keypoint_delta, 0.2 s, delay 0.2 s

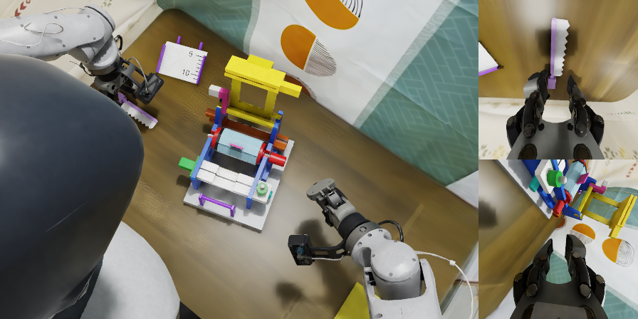R 162 931 263, -41 54 73, -33 -84 43, 24. L -290 1055 534, 8 99 -10, -48 -6 -88, 34. Camera 1105, 0 94 33, 100 0 0

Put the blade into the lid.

R500500500499496502502504498 L493495511483503513493499517
